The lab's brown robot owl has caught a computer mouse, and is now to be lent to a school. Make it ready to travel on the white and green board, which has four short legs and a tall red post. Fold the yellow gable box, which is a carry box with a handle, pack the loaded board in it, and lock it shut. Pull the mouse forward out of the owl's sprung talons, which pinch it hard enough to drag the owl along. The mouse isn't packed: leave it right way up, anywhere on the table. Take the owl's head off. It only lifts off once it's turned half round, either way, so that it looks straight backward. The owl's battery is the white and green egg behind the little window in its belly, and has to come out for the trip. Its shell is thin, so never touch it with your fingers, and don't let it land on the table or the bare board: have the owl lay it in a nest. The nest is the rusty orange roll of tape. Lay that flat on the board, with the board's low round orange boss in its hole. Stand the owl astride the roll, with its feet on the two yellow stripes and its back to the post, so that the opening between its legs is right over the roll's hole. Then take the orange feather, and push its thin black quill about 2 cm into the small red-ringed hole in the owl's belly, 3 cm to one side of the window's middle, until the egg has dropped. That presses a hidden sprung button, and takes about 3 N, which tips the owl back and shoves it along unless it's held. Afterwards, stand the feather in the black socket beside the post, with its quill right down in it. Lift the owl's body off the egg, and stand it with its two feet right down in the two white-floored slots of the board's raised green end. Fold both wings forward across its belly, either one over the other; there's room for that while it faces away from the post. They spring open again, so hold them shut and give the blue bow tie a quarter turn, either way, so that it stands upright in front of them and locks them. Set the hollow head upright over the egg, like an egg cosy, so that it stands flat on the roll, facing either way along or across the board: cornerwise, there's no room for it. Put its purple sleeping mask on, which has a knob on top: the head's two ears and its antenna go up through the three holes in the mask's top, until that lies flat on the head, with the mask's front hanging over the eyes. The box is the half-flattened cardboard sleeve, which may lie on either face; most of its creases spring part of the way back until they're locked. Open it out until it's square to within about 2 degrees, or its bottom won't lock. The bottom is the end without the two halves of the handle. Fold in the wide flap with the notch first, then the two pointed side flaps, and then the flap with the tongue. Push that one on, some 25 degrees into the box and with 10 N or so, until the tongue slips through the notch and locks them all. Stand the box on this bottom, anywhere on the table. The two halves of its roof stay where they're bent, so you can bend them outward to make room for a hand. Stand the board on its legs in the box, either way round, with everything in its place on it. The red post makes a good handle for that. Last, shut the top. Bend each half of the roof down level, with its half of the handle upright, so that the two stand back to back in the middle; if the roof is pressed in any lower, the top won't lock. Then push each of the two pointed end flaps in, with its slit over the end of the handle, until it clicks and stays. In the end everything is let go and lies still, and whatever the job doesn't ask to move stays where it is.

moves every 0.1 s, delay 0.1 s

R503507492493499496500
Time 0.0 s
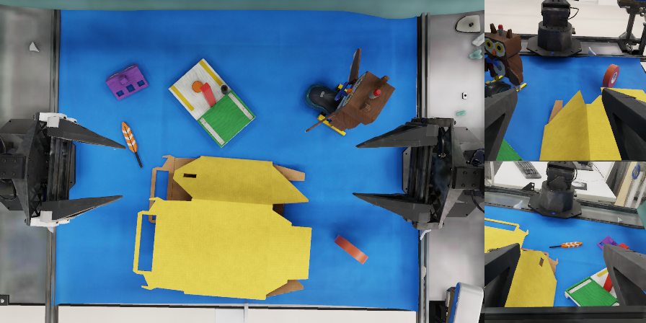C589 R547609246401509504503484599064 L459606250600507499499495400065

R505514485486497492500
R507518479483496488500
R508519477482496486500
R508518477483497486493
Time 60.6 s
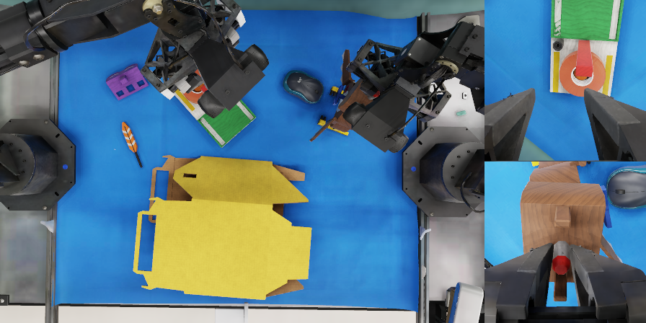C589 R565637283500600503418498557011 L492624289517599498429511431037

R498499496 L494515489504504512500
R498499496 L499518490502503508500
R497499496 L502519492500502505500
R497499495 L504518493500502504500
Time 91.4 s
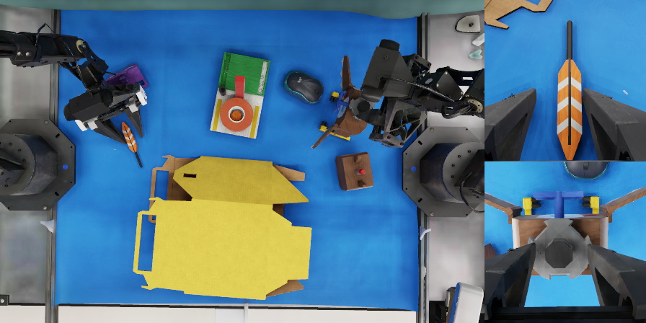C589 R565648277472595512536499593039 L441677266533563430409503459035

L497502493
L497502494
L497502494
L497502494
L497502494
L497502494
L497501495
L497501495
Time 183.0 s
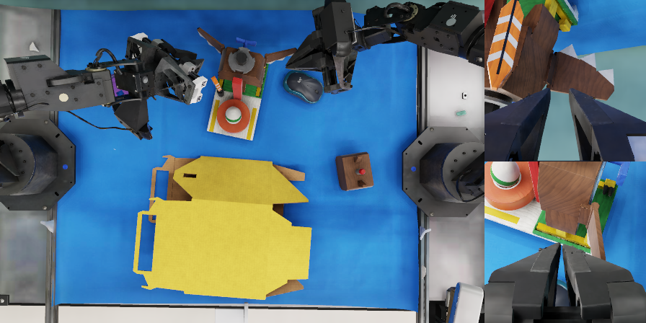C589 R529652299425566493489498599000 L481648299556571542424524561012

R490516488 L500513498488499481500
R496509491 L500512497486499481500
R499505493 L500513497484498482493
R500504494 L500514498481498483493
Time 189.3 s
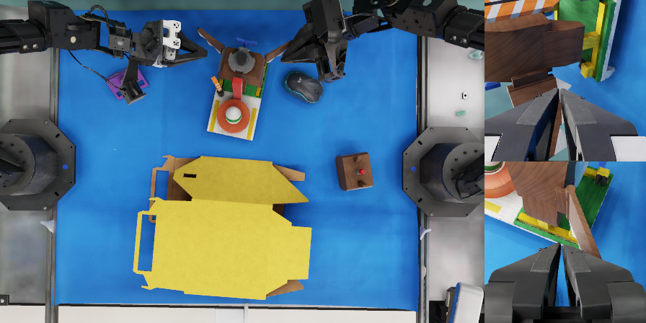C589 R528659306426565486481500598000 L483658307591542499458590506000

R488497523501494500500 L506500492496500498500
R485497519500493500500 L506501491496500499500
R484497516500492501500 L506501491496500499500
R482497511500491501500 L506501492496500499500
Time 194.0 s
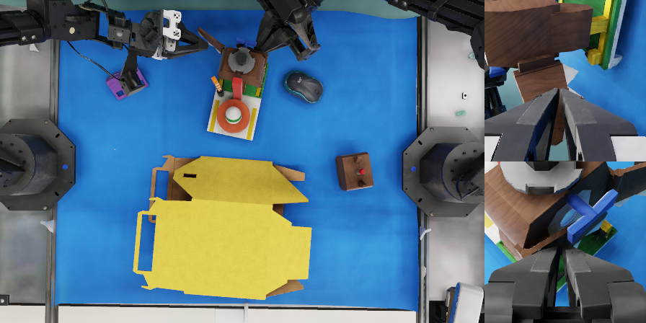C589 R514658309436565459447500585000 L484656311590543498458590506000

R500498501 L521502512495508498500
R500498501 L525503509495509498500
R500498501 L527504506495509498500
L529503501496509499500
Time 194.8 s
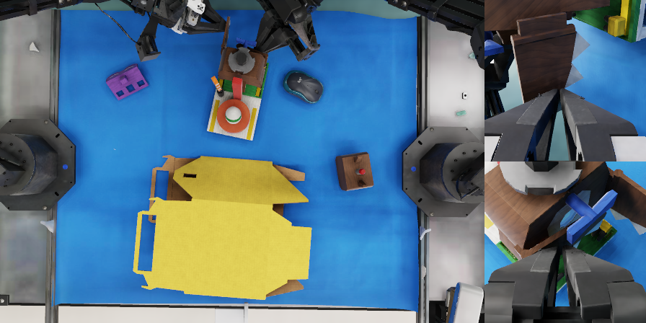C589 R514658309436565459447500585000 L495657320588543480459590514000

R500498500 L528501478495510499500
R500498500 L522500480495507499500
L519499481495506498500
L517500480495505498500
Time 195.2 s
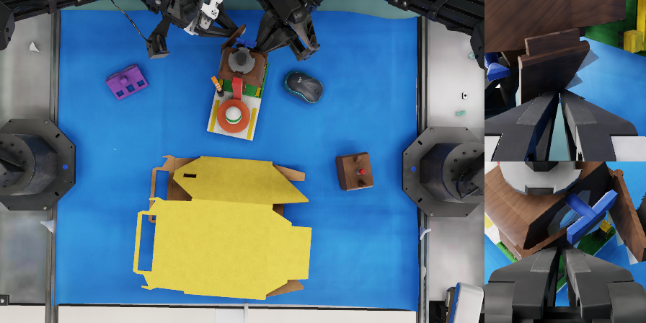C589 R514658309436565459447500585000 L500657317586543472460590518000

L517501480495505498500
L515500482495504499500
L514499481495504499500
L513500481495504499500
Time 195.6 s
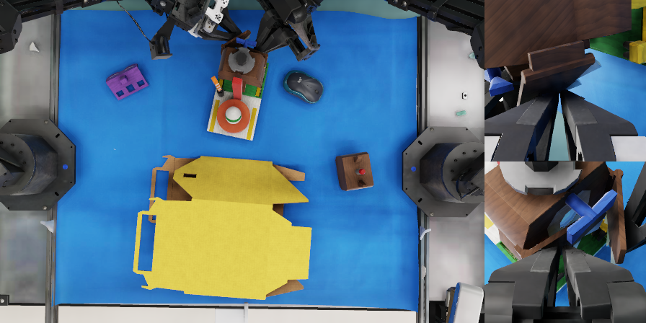C589 R514658309436565460447500585000 L502658315584543468461590520000

L514500479495505498500
L514500478495505498500
L513500481495503499500
L512500484495502499500
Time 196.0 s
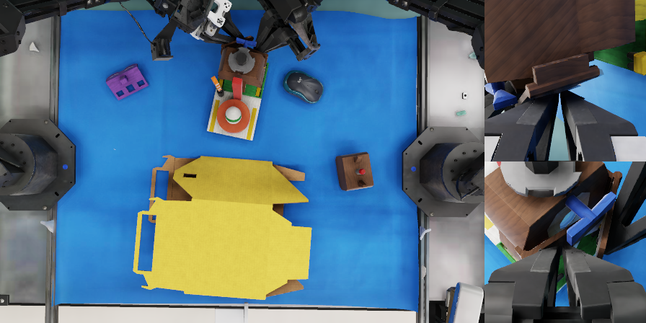C589 R514658309436565460447500585000 L503658312583543465462590521000

L511500485495502499500
L511500487495501499500
L511500487495501499500
L511499487495501498500
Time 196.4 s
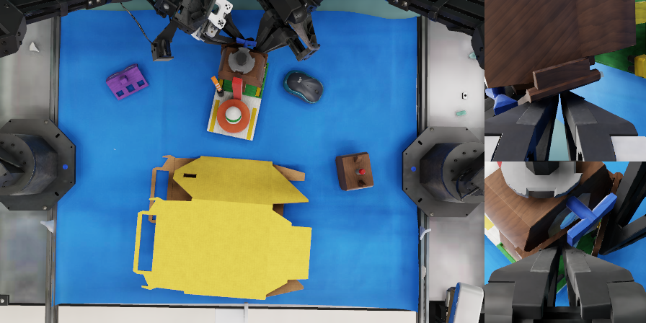C589 R514658309436565460447500585000 L503658312583544464462590522000

L511499487495501498500
L511499486495501499500
L510500486495501499500
L511499487495501498500
L511498487495501498500
L511499487495501498500
L510500486495501499500
L511498487495501498500
L511498487495501498500
R505494504 L512499485495501498500
R509488507 L513499482494502499500
R506481507 L513500480494503499500
R501476508 L514500479494503499500
R496475507 L514500478494503499500
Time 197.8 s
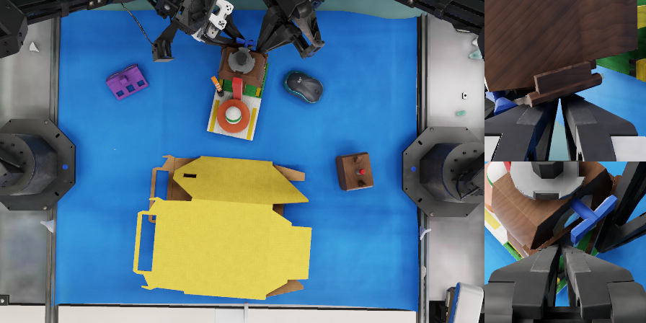C589 R515654309436565459447501585000 L503658311582543464462590521000

R495477506 L514501478495503499500
R495481505 L513500480495502499500
R495484504 L512500481495502499500
R494487503 L512500482494502499500
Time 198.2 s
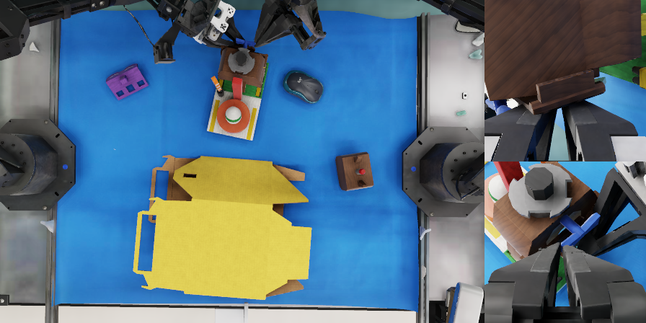C589 R514648310436565459447502585000 L504658310582543463462590522000

R493487502 L512500482495502499500
R494490500 L512500482495502499500
R494495499 L512500482495502499500
R494499498 L512500482495502499500
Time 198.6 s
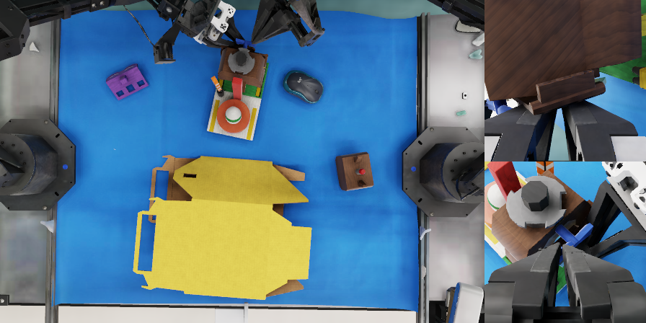C589 R512646310436565459447501585000 L504658310582543463462590521000

R493501498 L512500482495502499500
R494501497 L512500482495502499500
R494499497 L512499482495502498500
R494500497 L512500483495502499500
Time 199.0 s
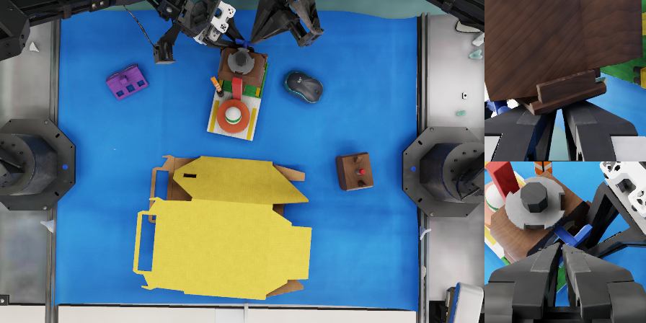C589 R512646311436565460448501585000 L504658310582543462462590521000

R495500497 L511500483495502499500
R497500500 L509500486496501499500
R498500502 L507500489496501499500
R498500501 L507500489497501499500
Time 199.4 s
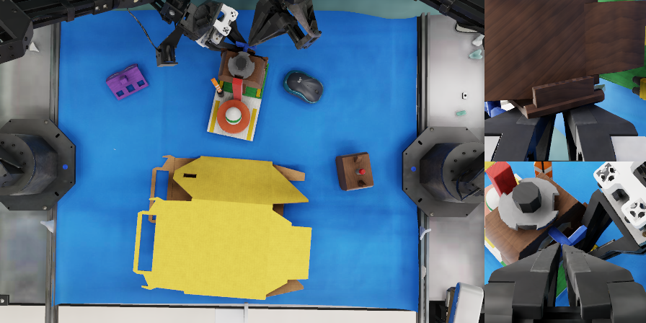C589 R511646309436565459447500585000 L505658308582543461463590520000

R498499501 L507500489496501499500
R498500502 L507500489497501499500
R498500502 L507501489497501499500
L507499489497501499500
R498499501 L506500489497501499500
R498500501 L507499489497501499500
R498500501 L507500489497501499500
R498499501 L507500489497501499500
L506500490497501499500
R498501501 L506500489497501499500
L506499490497501499500
L507500489497501499500
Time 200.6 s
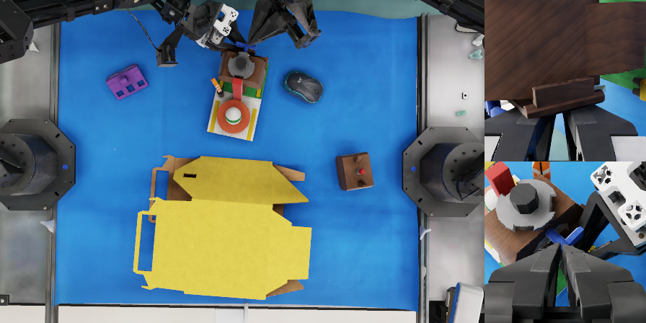C589 R511645310435565460447500585000 L505658308582542461463591520000

L507499489497501499500
R500502500 L506500489497501500500
L507499489497501499500
L506500490497501499500
R500502500 L507500489497501499500
R500502499 L507499489497501499500
R500503499 L506501489497501500500
L507500489497501499500
R500502500 L506500490497501499500
R500502500 L507500489497501499500
L506500490497501499500
R500502500 L506501489497501500500
L506500490497501499500
R501502499 L506500490496501499500
R501502500 L506500490497501499500
L506501489497501500500
L506500490497501499500
L507500489497501499500
L507499490497501499500
L506500489497501499500
R501501497502500500500 L506500487497501499500
R501503494505500499500 L505500486497501499500
R502503493506500499500 L506500485497501500500
R503501493506500500500 L505500486497501500500
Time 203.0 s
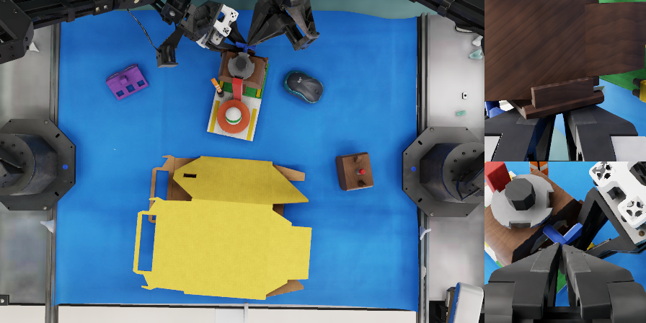C589 R510647309436566462448499585000 L505658308582542461463591520000

R505499495504500501500 L505499488497501499500
R506502495 L504499489497501499500
R505503496 L504499489497501499500
R505504497 L504499489497501499500
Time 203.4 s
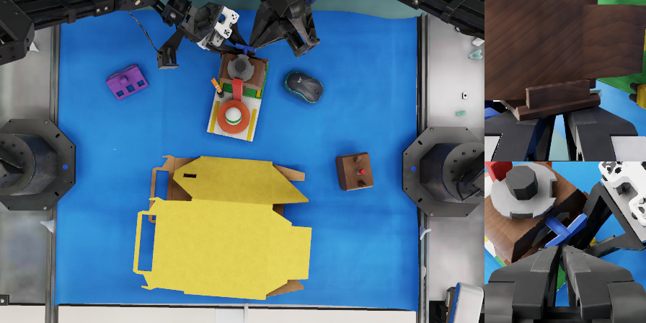C589 R511649308436568464448495585000 L505659307582542461463591520000

R504504498 L505498490497501500500
R504505499 L505498490497501500500
R503506499 L504499490497501499500
R502508500 L505497491497501499500
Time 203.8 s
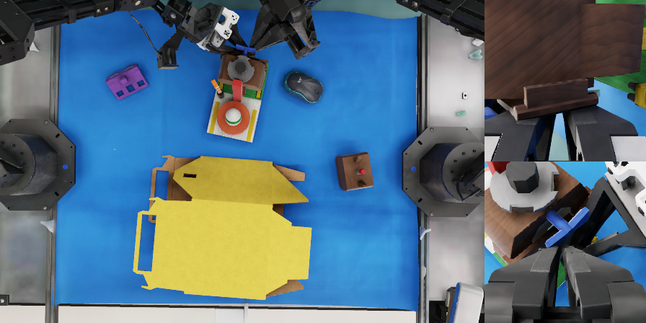C589 R512651308435568464447494585000 L505659307582543461462590520000

R502510501 L505497491497501499500
R501512500 L505498490497501499500
R499511501 L505498491497500499500
R498510501 L505498491497500499500
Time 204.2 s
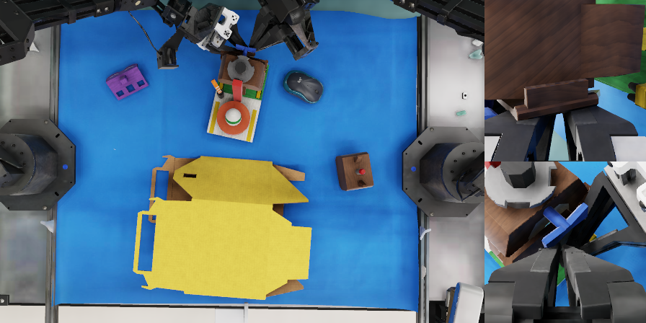C589 R511653308435567465447494585000 L505659307582542461463591520000

R498507500 L505498491497500499500
R498502500 L505498490497501499500
R506496502 L505498490497501499500
R513493504 L505498490497501499500
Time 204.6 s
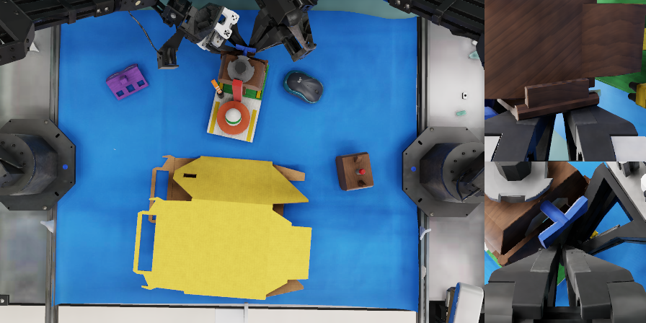C589 R511655309436568464448495585000 L505659307582542461463591520000

R514493505 L505498490497501499500
R515490507 L505498491
R514488508 L503499492
R513487507 L502500494
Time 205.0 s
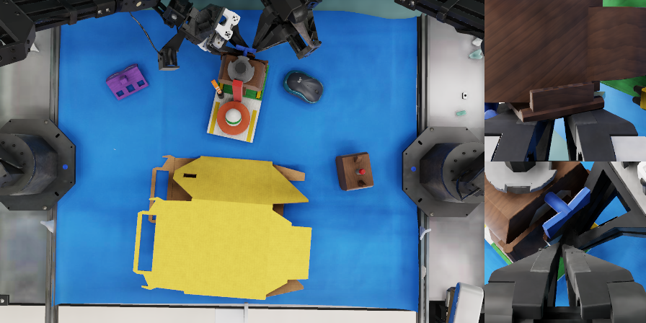C589 R514653309436567463447495585000 L506658306582541460463591519000

R512488507 L502500495
R511489506 L502500495
R511489506 L502500495
R510488506 L502501494
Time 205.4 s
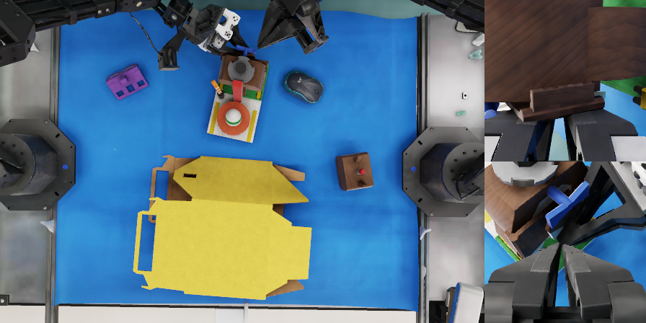C589 R516651311436567463446495584000 L506658306582541460463591519000

R510489507 L502500495
R508491505 L501500496
R506493504 L501500496
R504493504 L501500496
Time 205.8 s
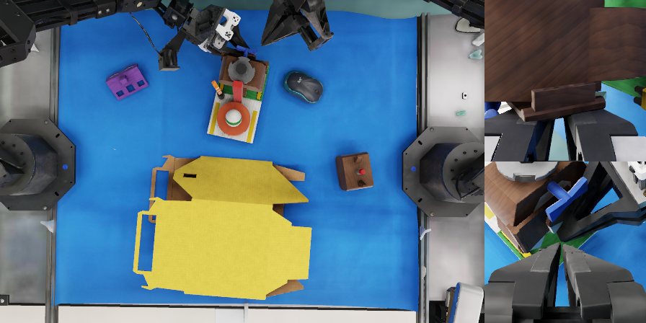C589 R518650311436567463446495584000 L506658306582541460464591519000

R504494503 L501501496
R504494503 L501501496
R504494504 L501501496
R504494503 L501500496
R504494503 L501501496
R504493503 L501501496
R504495503 L501501496
R503498502 L501501496
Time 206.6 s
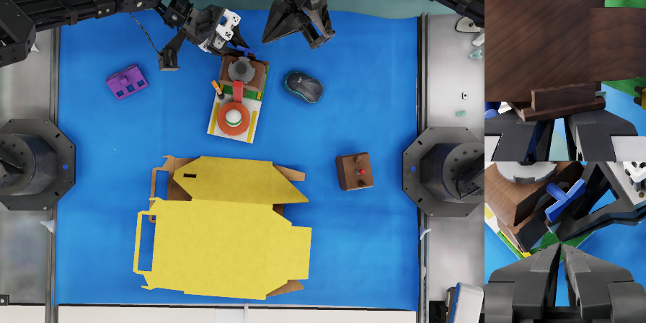C589 R518648312436568464447494584000 L506658306582541460464591519000

L501500497
L501500497
L500502498
hold
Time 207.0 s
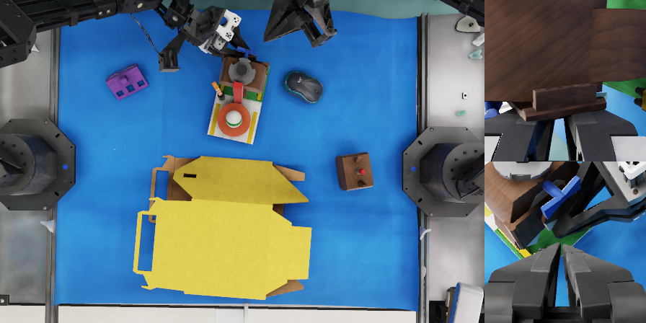C589 R519648312435568464447494585000 L506658305582541459464591518000

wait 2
R495495494501500499500
R491490489502500499500
R487485485503500500500
R483485481504499500500
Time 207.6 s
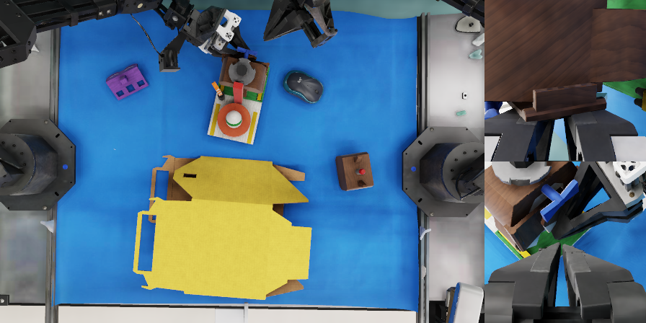C589 R518646312436569466449494586000 L506658305582540459464591518000

R485490482503498500500
R488495486
R490498490
R493499494
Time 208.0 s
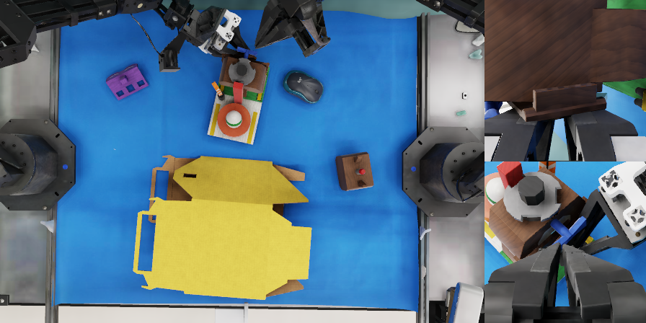C589 R514643307436569467448492585000 L506658305582540459464591518000

R493502494
R492504494
R492506494
R493506494
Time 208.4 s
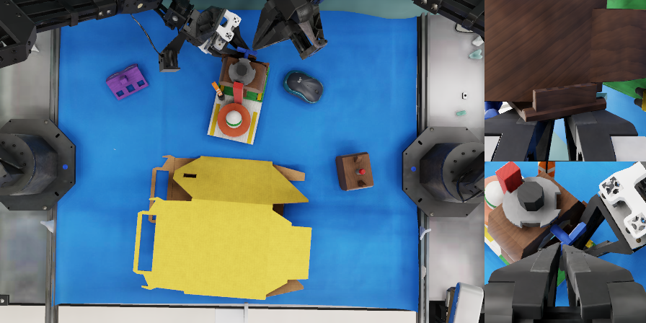C589 R513643306436570468448491585000 L506658305582540459464591518000

R495505495
R496505496
R496504496
R496504497
R496504496
R496504496
R496505496
R496505496
R496505496
R496504497
R496505496
R496505496
R495506493501499499500
R493507491
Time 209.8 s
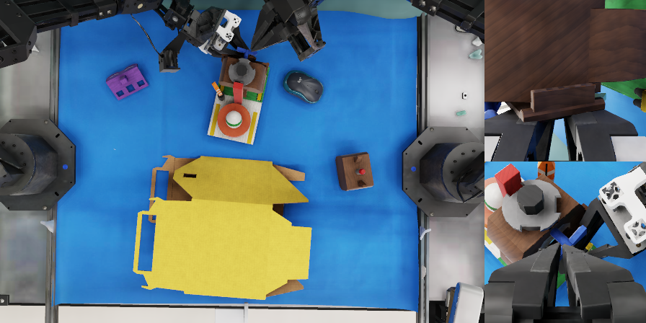C589 R512643306436570468448491585000 L506658305582541459464591518000

R493506491
R495504494
R496503496
R497504496
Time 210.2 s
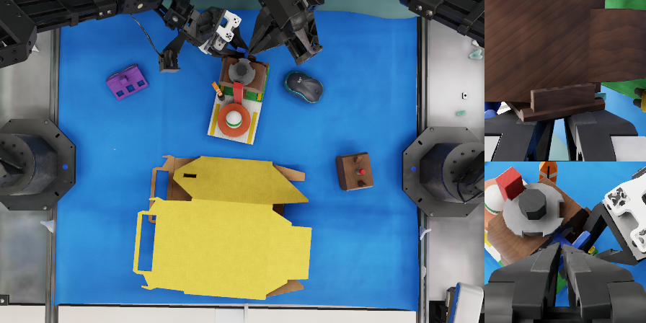C589 R511644304436570469448491585000 L506658305582541459464591518000

R498506498
R500508499
R501509498
R502510499
R502511500
R502511499
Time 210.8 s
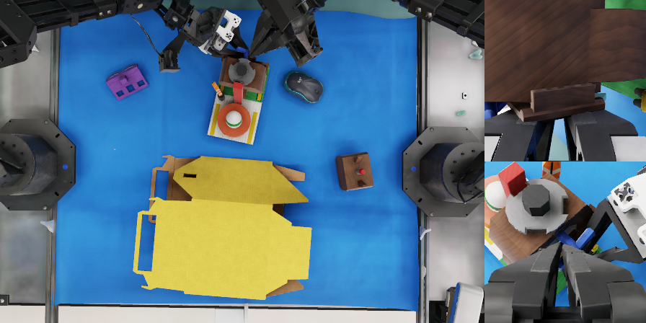C589 R512645304436570469448490585000 L506658305582541459464591518000

R503512501
R502514502
R501514502
R500514503
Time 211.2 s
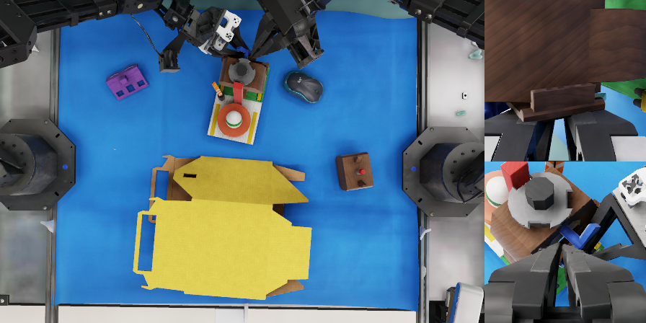C589 R512647304436570469448490584000 L506658305582541459464591518000

R498516503
R498517502
R497517502
R496516503
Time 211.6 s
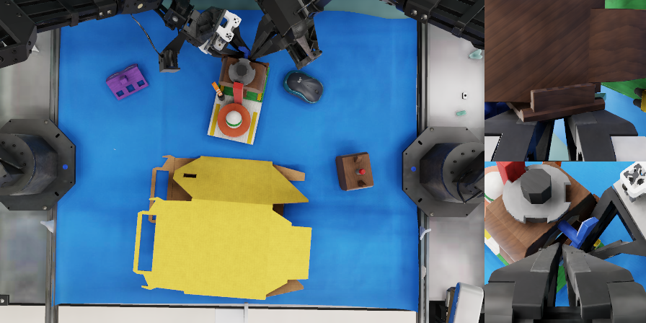C589 R512649304436570469448490585000 L506658305582541459464591518000

R494515503
R493513504
R493509503
R494506501
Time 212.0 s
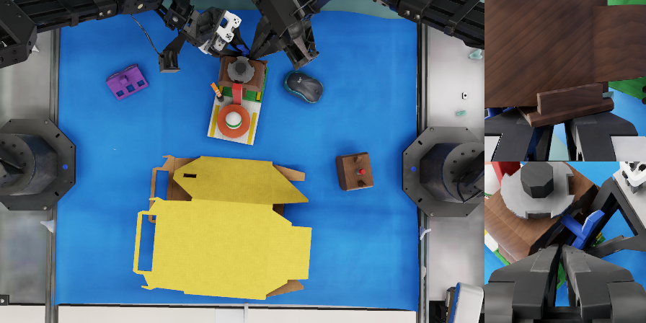C589 R512652305436570468448491585000 L506658305582541459464591518000

R495505501
R495505501
R503501503
R509498505
R510497505
R515488508
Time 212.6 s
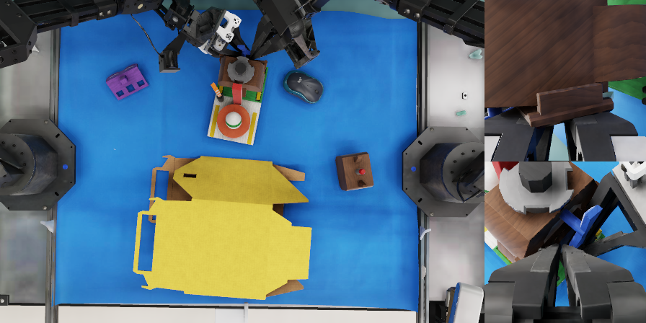C589 R513652306437570468448492585000 L506658305582541459464591518000

R519479510
R515484508
R508492505
R501499501
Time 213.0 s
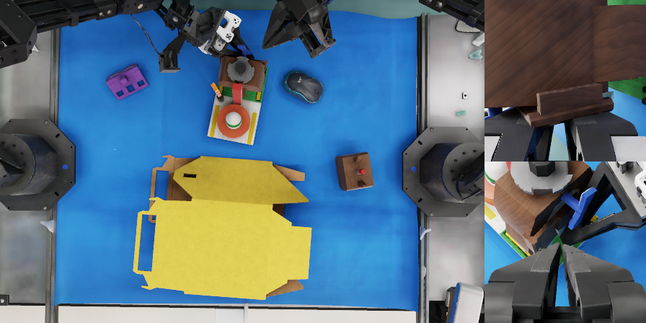C589 R518647309436570468448491585000 L506658305582541459464591518000

hold
R498500499
hold
R498500499
R498500499
R498501499
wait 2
L501499503
L501500506
L502499509
L502499511
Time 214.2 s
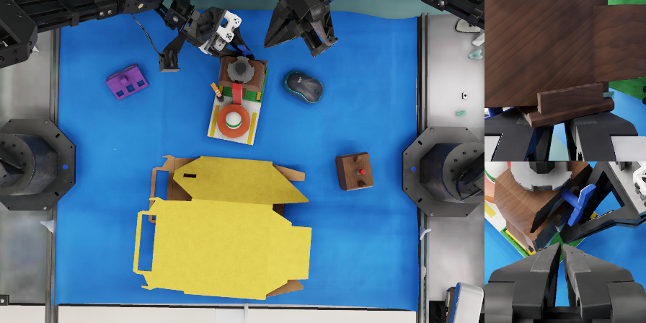C589 R519647309436570468448491585000 L507658305581541458464591518000

L498500515
L495499518
L487494520
L482489520
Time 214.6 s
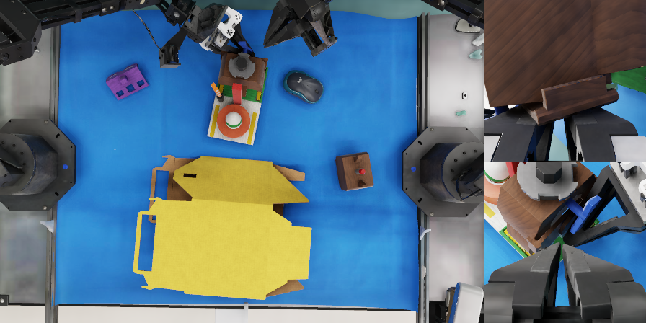C589 R518647309436570469448491585000 L506659307581541457464591518000

L477481514502497500500
L474471508502496500500
R501502499 L482468501502497499500
L492472496
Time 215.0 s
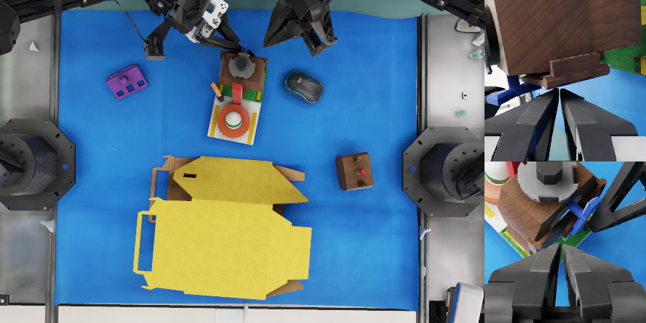C589 R518647309436570468448491585000 L500654309581541459463591518000

L497483497
L498490499
L498494501
L498496502
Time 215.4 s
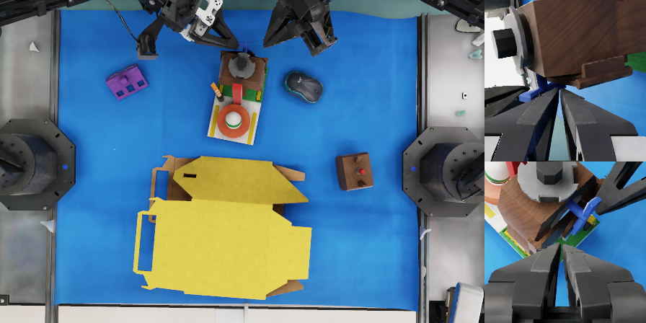C589 R518647309436570468448491585000 L499649308582541459463591518000

L498495503
L498495504
L499495504
L498495504
L498495504
L498495504
L498494504
L498495504
L499496502
L499499502
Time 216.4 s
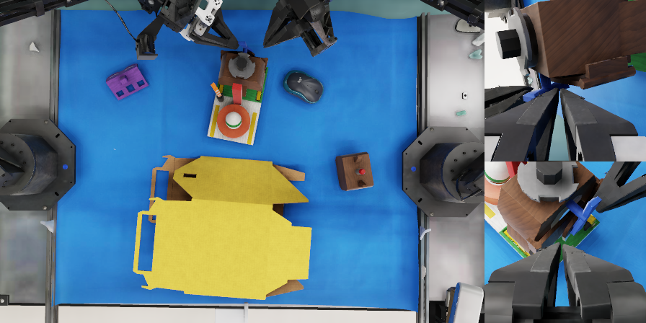C589 R518647309436570469448491585000 L499648308582541460464591519000

L499499502
L499500503
L499500502
L499499502
L499499502
L499500502
L500499503
L499500502
L500499502
L502498499
L504496495
L505494495
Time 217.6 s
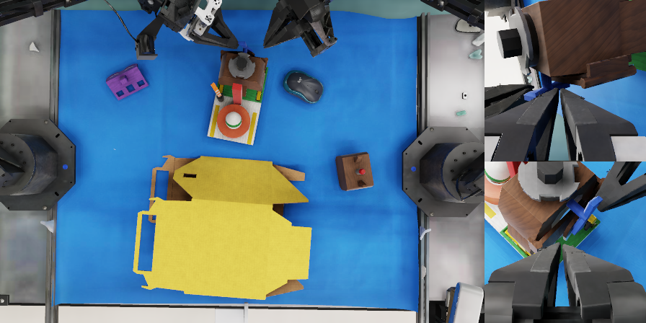C589 R518647309436570468448491585000 L499648308582541460463591519000

L507494495
L507494496
L507493499
L507492500
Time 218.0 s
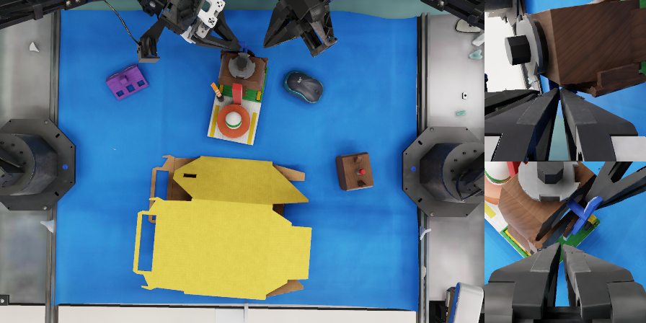C589 R518647309436570468448491585000 L500647306582542460462591518000

L509490501
L509491501
L510491500
L509493499
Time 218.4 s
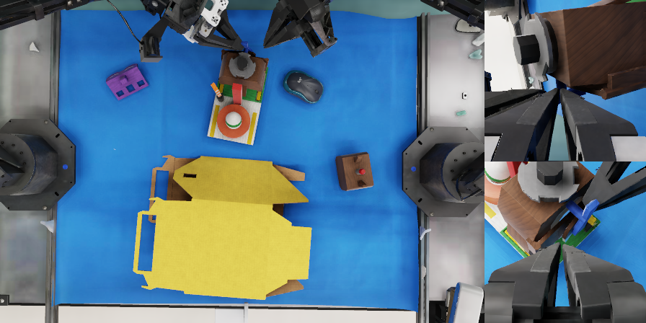C589 R518647309436570468448491585000 L501646306582542461462591517000

L507494499
L506495499
L505496500
L497493504
L491490508
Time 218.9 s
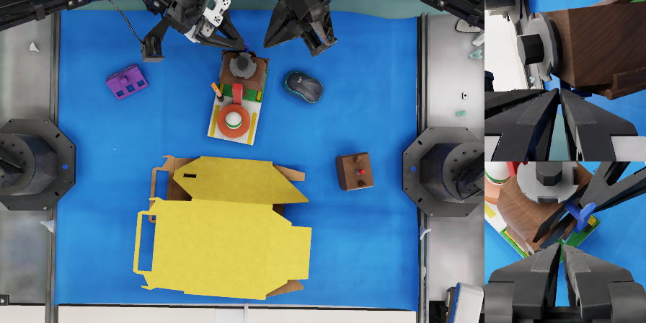C589 R518647309436570468448491585000 L502645306582542461462591517000

L491491508
L489491510
L489493509
L489493508
